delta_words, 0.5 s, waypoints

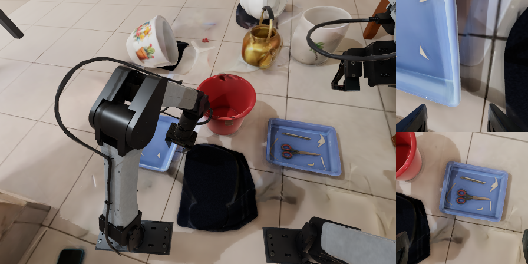R 296 275 262, 4 89 46, 100 -2 -6, 98. L -138 618 312, -41 90 -14, 89 36 -28, 50. Camera 712, -8 85 52, 100 9 0

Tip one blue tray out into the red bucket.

R right 0 L left 3 down 5 away 9 tipaway 2 ccw 1 open 1
